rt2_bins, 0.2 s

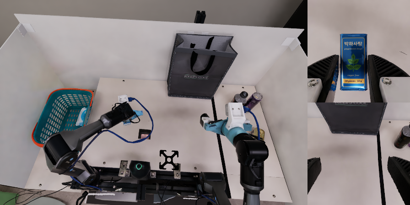R 207 -276 467, 77 5 -64, 6 -100 0, 96. L 281 135 264, 36 12 -93, 26 -97 -3, 39. Camera -131 -11 1084, 53 0 -85, 5 -100 3

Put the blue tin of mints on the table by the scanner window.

0 128 128 128 128 128 128 0 123 86 123 128 128 106 255
